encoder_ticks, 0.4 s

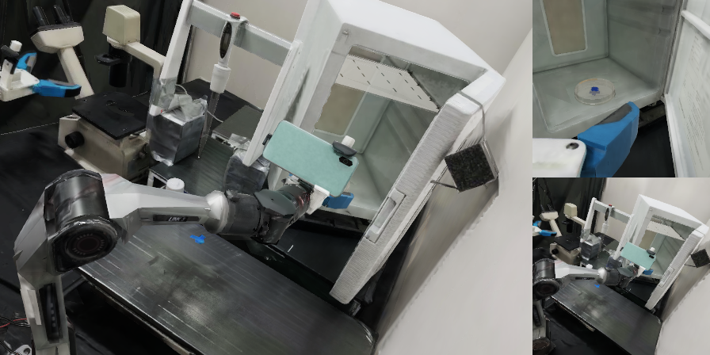R joints -36 87 -72 88 35 43, 512 -153 170, 98 -4 -19, -4 -100 -1, 113. Camera -257 -303 631, 79 28 -54, 49 -82 29
1642,3042,1232,3046,2445,2540,113

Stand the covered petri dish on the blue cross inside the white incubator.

1639,3036,1231,3038,2430,2545,114
